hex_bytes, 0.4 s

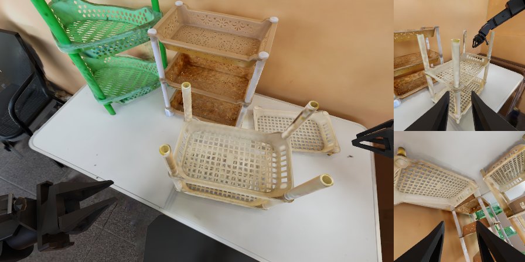R 422 405 208, -55 77 32, -77 -31 -56, 41. L -158 321 60, 90 4 43, 43 0 -90, 29. Base. Camera 586, 0 87 50, 100 0 0

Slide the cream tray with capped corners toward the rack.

84C5F3855947822A26934800800800800800800B5A800800800
